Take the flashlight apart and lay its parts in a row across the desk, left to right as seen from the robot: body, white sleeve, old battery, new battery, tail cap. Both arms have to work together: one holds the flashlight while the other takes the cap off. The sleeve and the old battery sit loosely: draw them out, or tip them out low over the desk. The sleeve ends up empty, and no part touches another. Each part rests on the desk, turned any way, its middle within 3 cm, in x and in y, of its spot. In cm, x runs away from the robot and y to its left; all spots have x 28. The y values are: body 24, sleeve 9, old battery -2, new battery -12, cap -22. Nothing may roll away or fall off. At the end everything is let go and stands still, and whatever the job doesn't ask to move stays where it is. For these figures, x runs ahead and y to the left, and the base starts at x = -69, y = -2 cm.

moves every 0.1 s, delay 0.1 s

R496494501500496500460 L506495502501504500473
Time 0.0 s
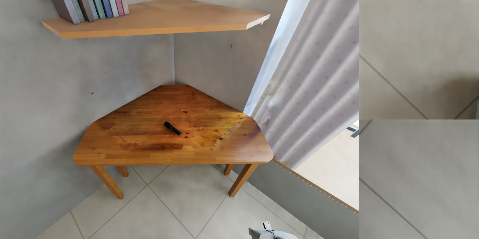C546 R607747287500595532600501498087e613641179 L408750264500595530600499501088e401635162 E500546

R490486506502493500460 L514490501501509499473
R482475506503487501469 L526481504501516499488
R477466506503481501488 L535474505502522499500
R473458507503476500495 L543468508503526498500
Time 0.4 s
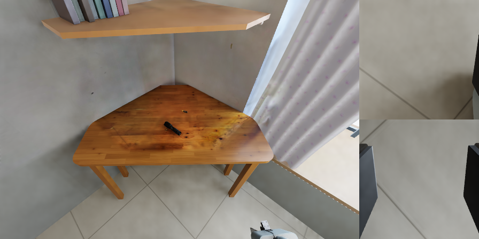C546 R601739287493594534599502513044e617640178 L416743267506595532599499485062e396635163 E500546

R469452508504473500500 L547465508503529498500
R468450509505473501500 L548464508503530498500
R468450508504472501500 L549463509504530498500
R467450507504472502500 L549463509504530498500
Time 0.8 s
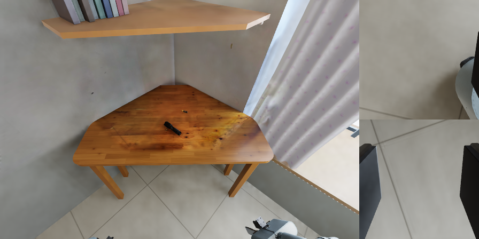C546 R588720287478592532586503551041e629638179 L436728272523593530584498445062e382635171 E500546

R468450509504473502500 L549463509503530498500
R468450509504473502500 L548463510503530497500
R467449510504472503500 L549462511503530496500
R468449510503472503500 L548463510502530497500
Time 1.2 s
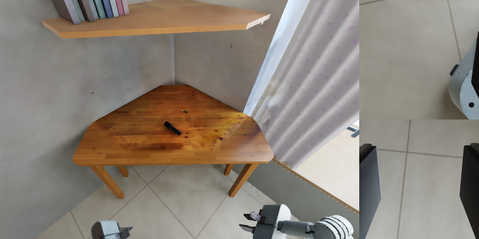C546 R574699289462590523557503582041e638638192 L457712277538590521551498414062e373638192 E500546

R469450509503473503500 L547462511502530497500
R471456508503476503500 L547462511501529496500e506499577
R475461508503480502500 L547463511500529496500e516496576
R482472506502486502500 L547462512500530496500
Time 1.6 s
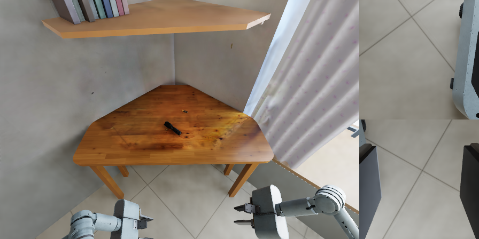C546 R562680290452587508521502598041e640639211 L478695281549587503509498400062e374639223 E500546

R488480508502491501500 L547462512500529496500
R494490505502496500500 L546461513500529496500
R497496504 L546462512500529496500e555486556
L543466510500527496500e559487544
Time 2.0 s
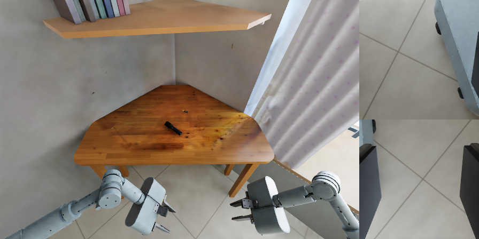C546 R558674291450586504509501600041e639639220 L498678286550584479464498407062e389633253 E500546

L540469509500523496500
L528478506500516498500
L517486504500511498500e532494509
L507496500500506499500e520502498
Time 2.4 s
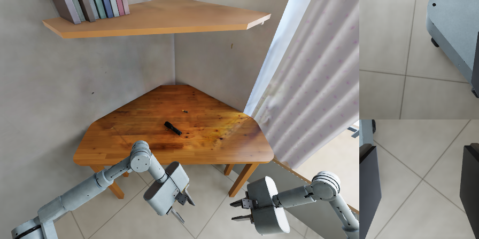C546 R558674291450586504509501600041e639639220 L513666290545582465438501422062e408627268 E500546

L503501498
L498503497
L498503497
L498504497
L498503498
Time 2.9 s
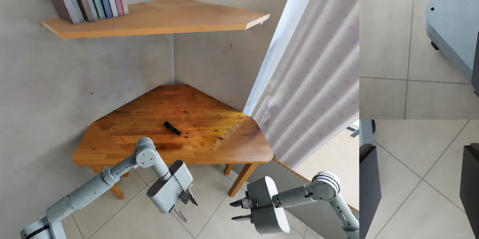C546 R558673291450586504509501600041e639639220 L515665290545582463435501424062e413627268 E500546

hold
hold
B505501501
B510502501
B515503500
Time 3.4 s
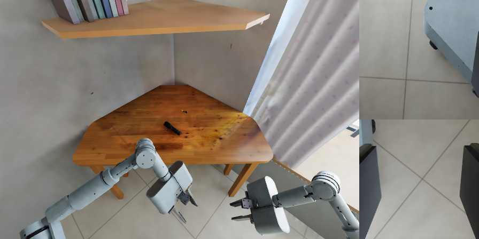C546 R558673291450586504509501600041e639639220 L514666289545582463435501424062e413627268 E500546

B518503500
B519504500
B519504500
B519504500
